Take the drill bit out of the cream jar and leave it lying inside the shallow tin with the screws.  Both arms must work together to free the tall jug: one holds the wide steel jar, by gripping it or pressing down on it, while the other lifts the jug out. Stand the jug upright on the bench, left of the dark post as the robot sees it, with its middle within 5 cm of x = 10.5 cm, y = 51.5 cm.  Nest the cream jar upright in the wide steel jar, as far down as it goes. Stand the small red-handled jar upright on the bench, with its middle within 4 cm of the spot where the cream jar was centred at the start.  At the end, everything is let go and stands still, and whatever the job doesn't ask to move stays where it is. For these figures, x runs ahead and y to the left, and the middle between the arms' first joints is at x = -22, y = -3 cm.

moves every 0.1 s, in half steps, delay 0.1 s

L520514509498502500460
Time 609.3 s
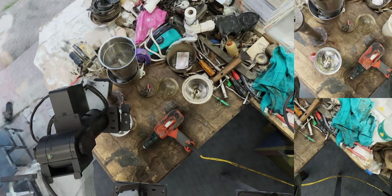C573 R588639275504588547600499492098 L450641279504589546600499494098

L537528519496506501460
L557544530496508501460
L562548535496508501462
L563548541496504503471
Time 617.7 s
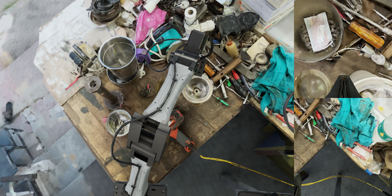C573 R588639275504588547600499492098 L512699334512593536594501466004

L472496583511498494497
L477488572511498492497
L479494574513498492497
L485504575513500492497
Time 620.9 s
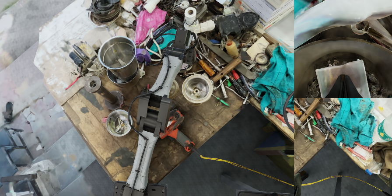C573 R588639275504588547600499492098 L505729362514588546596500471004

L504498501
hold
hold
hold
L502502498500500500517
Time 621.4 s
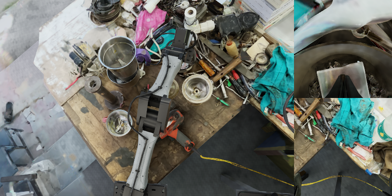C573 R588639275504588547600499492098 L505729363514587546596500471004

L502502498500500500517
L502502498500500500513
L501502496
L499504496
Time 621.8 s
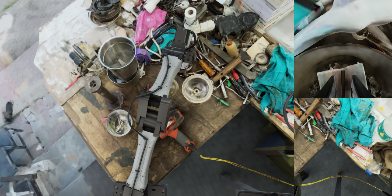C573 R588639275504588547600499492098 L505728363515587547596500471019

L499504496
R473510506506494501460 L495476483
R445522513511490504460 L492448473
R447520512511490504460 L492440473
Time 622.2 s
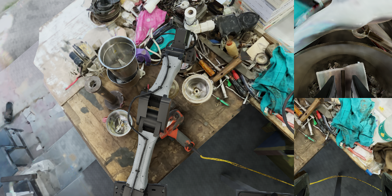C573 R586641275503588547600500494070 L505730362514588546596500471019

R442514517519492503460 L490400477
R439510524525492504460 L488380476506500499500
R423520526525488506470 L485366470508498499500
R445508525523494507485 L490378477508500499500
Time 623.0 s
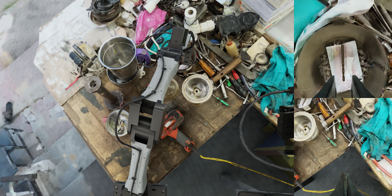C573 R564651278490583555599504512000 L502712353514588546596500471019

R450502530526498508500 L466390477512490498500
R443502535528496508500 L462388476514488498500
R426512532530492508500 L454388463514488498500
R443504527526494508500 L460400474514488498500
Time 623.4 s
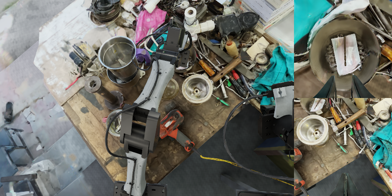C573 R552657281483578560598505521000 L498701346514587548596500472019

R446498531528496510500 L460394476516488498526
R441494536530496510500 L458394474516486498526
R424504534530492512500 L452392463516484498514
R442498529526494510500 L457402472514486498500
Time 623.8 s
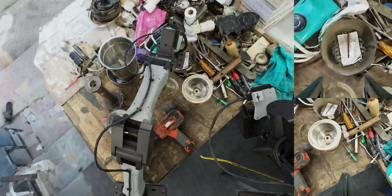C573 R542661283477573565596506528000 L494691342514584552597499475045

R442500533526496510500 L453400473516484498500
R435502536526496510500 L450404467514484500500
R419516537526490510500 L442402454512482500500
R440512532522494509500 L452412463512484500500
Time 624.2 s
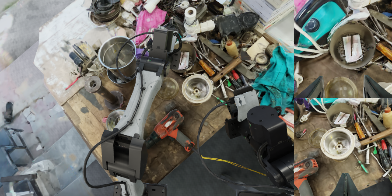C573 R533663285471567569594506534000 L490682339514581557597499478045

R440508534524496510500 L440414465510484500500
R433504535526494512500 L430424464508484499500
R416512535528490514500 L417426458506484499500
R436508530522494511500 L433438462504486499500
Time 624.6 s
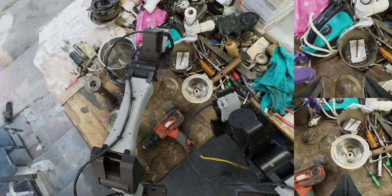C573 R521669288464561571591505542000 L481671336511577562599499484045

R436504532524494512500 L432442468504490499500
R431496535526492514500 L427450473502492498500
R416508533528488514500 L411454473502492498500
R437508524522492511500 L427454475502494498500
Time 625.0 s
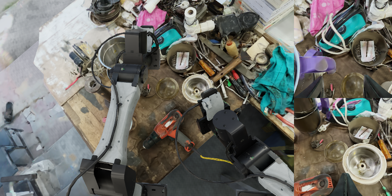C573 R513673291458555572588505547000 L472667335508577564599498490045

R435504526524490510500 L436452480
R432496531528490512500 L437456485504500497500
R416504533528486512500 L426454491505500495500
R433502525524490510500 L434452494506500497500
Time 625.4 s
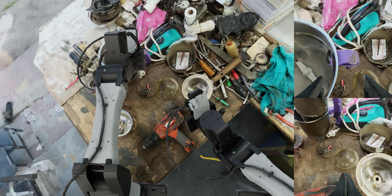C573 R502678294452549573585505553000 L460666335507578563600496494045

R432494529526490512500 L437458498506502497500
R426484534528490514500 L439470499504504497500
R411490538528486514500 L428480503499502496500
R426482532526488512500 L439490501
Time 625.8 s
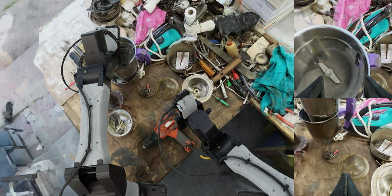C573 R493684296447545572582503558000 L448662336506576565600494497045

R425472536527488516500 L441500501
R419470539527488518500 L445506496498506498500
R403480543527486518500 L433506500500506498500
R424484530522488513500 L443500499
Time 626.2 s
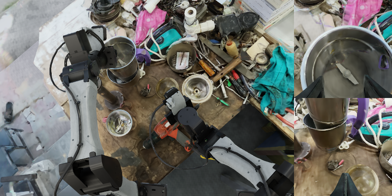C573 R483687302443538573579501561000 L437663337506576564600493499045

R425484528520488513500 L457498499
R423480536521488515500 L474496500500506500500
R406486547521486517500 L474498500500506498500
R426492530516488512500 L478498499
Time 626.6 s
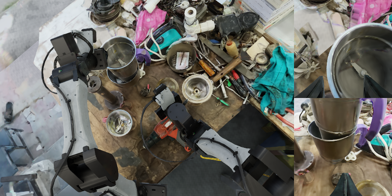C573 R471689309439531573577501564000 L428666338507576564600492499045

R431496525516488510500 L483496495
R435492524514490510500 L495492493
R432488531516490512500 L503488495
R439496524514490510500 L503486495
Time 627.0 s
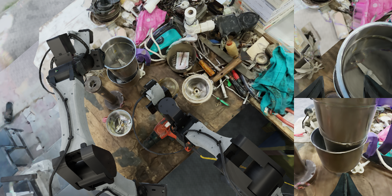C573 R464691313436527572575500566000 L426667338507576564600492499045

R450498516511490508500 L501486496
R455496511511490508500 L501488496
R459492508511492508500 L501490496
R463492508509492507500 L499496494
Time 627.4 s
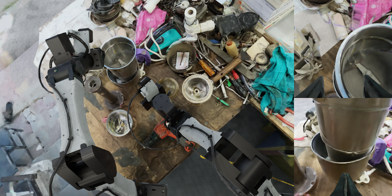C573 R459693317434525571574501568000 L426666338508576564600492498045

R464492506509492507500 L499498494
R466494505509492507500 L498498498
R466498505509492505500
R468500505509494505500
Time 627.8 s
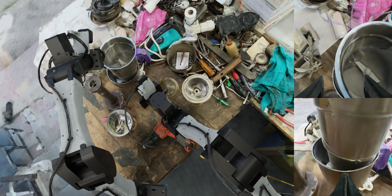C573 R456692319433522571573501568000 L426666337508577564600491497045

R474498500507494505500
R477496497507494503500
R481496495507494503500
R481496497507494503500
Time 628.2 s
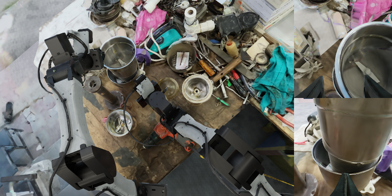C573 R454693319433521571573501569000 L426666337508577564600491497045

R483496497507494503500
R483496497507494503500
R485496496505496503500
R489496496505496503500
R494494499
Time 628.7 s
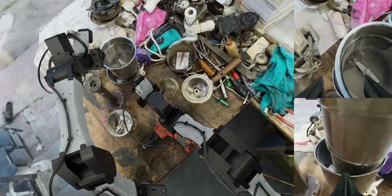C573 R452693319431520569571500570000 L426666337508577564600491497045

R498494500
R500496502
hold
hold
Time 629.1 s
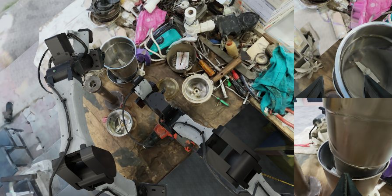C573 R452692319430518569570500571000 L426666337508577564600491497045

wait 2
R488506514 L500516510
R473510524 L501534518
R462516532 L501552530
R464530530495502495500 L504568538
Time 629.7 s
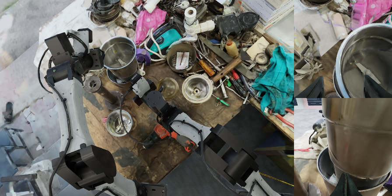C573 R447690322430513570570500571000 L425666339508576565600492497045

R476546518493502491500 L506574538
R489554508490502489500 L509572535
R500564500490502489500 L513560532
R508560501491502491500 L513550528
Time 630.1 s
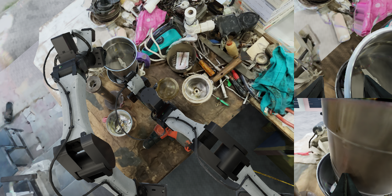C573 R443694324429514569570500572000 L425675344509576564600492496045

R508550501493502493500 L509538521
R510540500495504495500 L506528513
R510532500497504496500 L505518509
R510536500495504497500 L507514507
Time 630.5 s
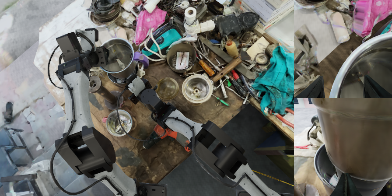C573 R444698324429516569570500572000 L425678346509576564600491496045

R512542500495504495500 L507516505
R512548498495504495500 L507516505
R514554498493504493500 L507516503
R514554496493502493500 L502518500
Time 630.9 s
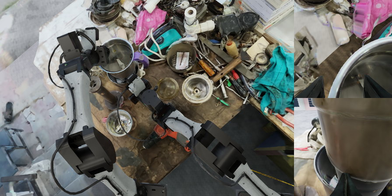C573 R443698324429513569570500572000 L426677347509575565600492496045

R514554496491502491500 L499516496
R514554496490502489500 L497514494
R514556498490504489500 L499508496
R514556498490504489500
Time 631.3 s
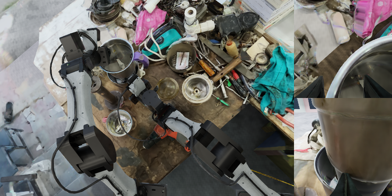C573 R443698324429512569570500572000 L426679347508576564600492498045

R514556498490504489500 L500500500500500500460
R514554496488504488500 L500500500500500500460
R514554496488502488500 L500500500500500500476
R512552496488502488500 L502500498500500500488
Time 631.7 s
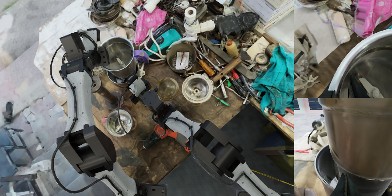C573 R443698324429511569570500572000 L426679347507576564600492498013

R512552496488502488500 L500500498500500500488
R510550496488502488500 L502500498500502500488
R510546496488502488500
R510546496488502488500
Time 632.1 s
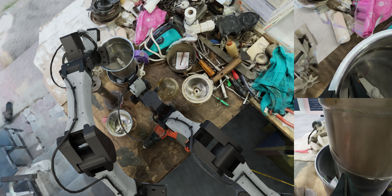C573 R444698324429510569570500572000 L426679347507576564600492498013

R510548496488502488500
R510546496488502488500
R510546496488502488500
R510548496488502488500
R510546496488502488500
R510546496488502488500
R510546496488502488500 L502476498
R510546496488502488500 L500452498
R510546496488502488500 L500428498
R510546496488502488500 L502402498504500499490
R510546496488502488500 L504374499510502500490
R510546496488502488500 L503352504516502500490
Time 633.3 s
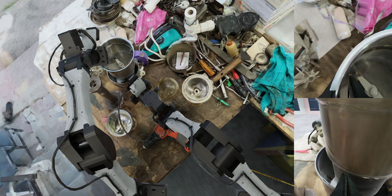C573 R444698324429510569570500572000 L426678345506580560600492500013

R510546498488502488500 L507350509522504499490
R510546498488502488500 L497348509526500498490
R510546496488502488500 L486354502524496498490
R508546497488502488500 L484364500522494497490
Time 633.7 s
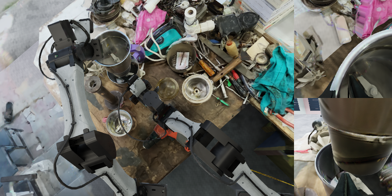C573 R444698324429510569570500572000 L425665346505579561600494500013

R508546497488502488500 L458376501524484496490
R510546496488502488500 L433394496524474496490
R510546496488502488500 L414406495524468498490
R510546498488502488500 L404416495524464500490
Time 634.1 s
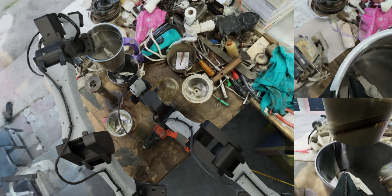C573 R444698324429510569570500572000 L417657345499577563599494509013

R510546496488502488500 L402416495526462500490
R510546496488502488500 L410414494529462502490
R508546497488502488500 L411408487531462503490
R510546496488502488500 L412404481533460505490
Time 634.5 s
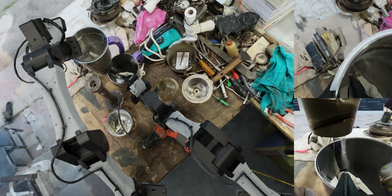C573 R444698324429510569570500572000 L404658343489579561597495525013

R510546496488502488500 L416404481533462507490
R512530496488502488500 L418398468534460509490
R511512494488502488500 L423380457538460512490
R511512494488502488500 L445366470541470514490
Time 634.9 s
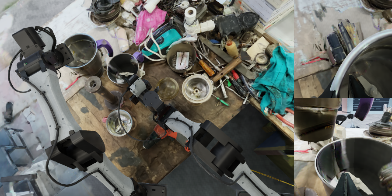C573 R444698324429510569570500572000 L392665337479581554591496542013

R510514496488502488500 L467344485545482515490
R508514499490502489500 L483330507547490517490
R508512499490502489500 L494332513547496517490
R508512499490502489500 L498340510545496515490
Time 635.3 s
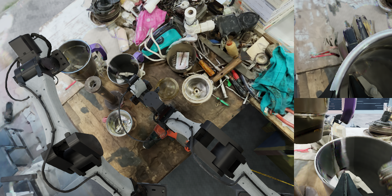C573 R444698324429511569570500572000 L387666333473582551586497550013

R508512499490502489500 L498342510545498515490
R508512499490502489500 L500346510543498516490
R508498497490502489500 L481366493537490515490
R512480496490502489500 L464400465528480512490
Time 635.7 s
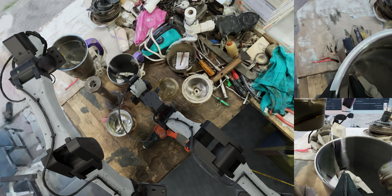C573 R444698323429511569570500572000 L387657333470576557585495552013

R513462494490502489500 L448444441517470507490
R513444494491502491500 L438486427507464503490
R525430490493504493500 L438518416496460499490
R538420486493506495500 L444532416494460499490
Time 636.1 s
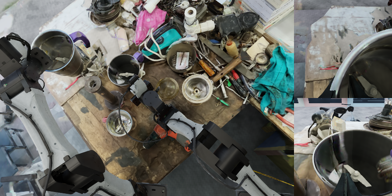C573 R446699322430519568570500572000 L381644325460568561579491561013

R548406484495506497500 L450530413494460499490
R552382484503506504500 L460520409496460501490
R531350501513506516500 L470502436501470504490
R513334516520506523500 L478496465503480506490
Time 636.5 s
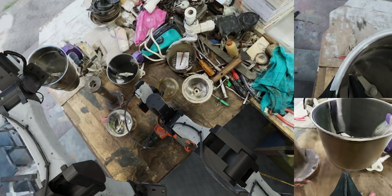C573 R455706315435538566570499571000 L375650312453573550567492574013

R495340523524504527500 L484496488503488506490
R493358519522502525500 L486504498501492506490
R514352510520504523500 L483514468498484502490
R514352510520504523500 L483516466496484503490
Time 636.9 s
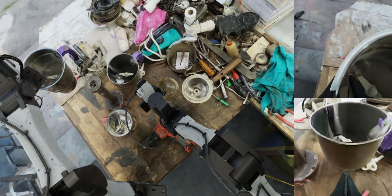C573 R456703315435537566571499570000 L374648309450571549563491577013

R510358511520504523500 L485512470496488503490
R521362507517504520500 L480508452496480503490
R522384501513504516500 L485508454498482502490
R540382494510506515500 L486520433496476501490
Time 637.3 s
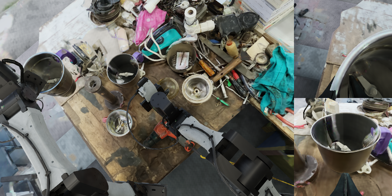C573 R460697315436536568572499569000 L373650305448572546558491581013

R545372493512508514500 L482532424496472499490
R555370487510508513500 L481542414494468499490
R540378496510508515500 L481536432494474499490
R540388498510508515500 L483548444494478499490
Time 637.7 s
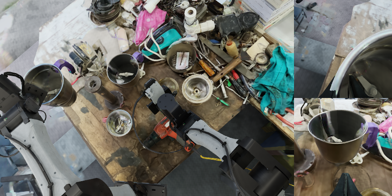C573 R468692311438539568574498568000 L373654294445574538549492587013

R542402496510510513500 L487560455496482501490
R553412490508512511500 L490578451496482499490
R540410496510510515500 L490564461496486499490
R538402498511512517500 L487566472496488501490
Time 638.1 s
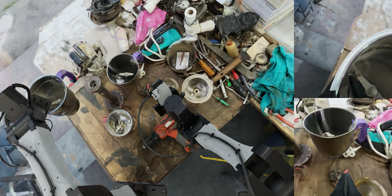C573 R475690309442542570576497565000 L373664287444577532542492591013

R542402498511512517500 L485568484498492502490
R549406492508514515500 L490580487498494502490
R540406498511512517500 L490568487
R542406498511512517500 L492572489
